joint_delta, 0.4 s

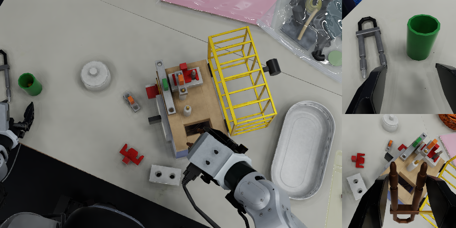R joints -60 -71 7 -41 76 71 27, 250 -49 224, 40 70 -60, 91 -28 29, 40. L joints 30 46 20 -16 -54 11 10, 216 364 36, 85 24 -46, 28 -96 1, 55. Camera 101 -53 940, 24 9 -97, 37 -93 0

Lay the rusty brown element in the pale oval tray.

R503389604487239337774460 L389495515599460556612501
